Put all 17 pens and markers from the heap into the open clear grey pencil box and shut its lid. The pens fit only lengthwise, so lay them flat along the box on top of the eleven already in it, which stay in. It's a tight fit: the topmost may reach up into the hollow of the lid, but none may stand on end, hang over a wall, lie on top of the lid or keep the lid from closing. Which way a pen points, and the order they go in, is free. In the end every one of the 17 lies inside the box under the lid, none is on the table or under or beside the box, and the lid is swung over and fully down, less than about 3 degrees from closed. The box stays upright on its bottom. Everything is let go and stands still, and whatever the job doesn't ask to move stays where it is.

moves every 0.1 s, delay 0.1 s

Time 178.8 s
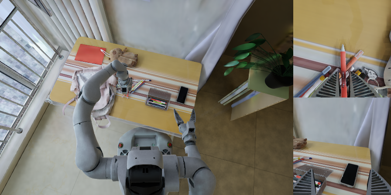C570 R568769327500537593600500500119e549716166 L464814377500600501400500498022e440679319

L500501500500500500486
L500500500500500500495
hold
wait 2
L500495500500500500490
L500491500500500500490
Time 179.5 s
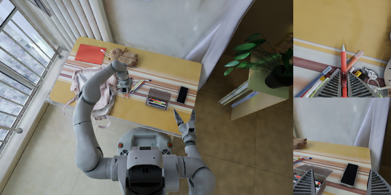C570 R568769327500537593600500500119e549716166 L464814377500600501400500498011e439678319

L500484500500499500490
L500480500
L500476501
L500474500
L501483500
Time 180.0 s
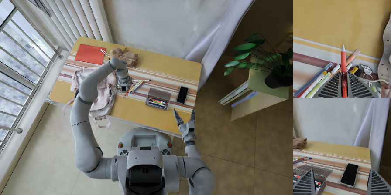C570 R568769327500537593600500500119e549716166 L464805377500600501400500497011e437674319

L501493500
L501498498
L501498498
L501499498
hold
hold
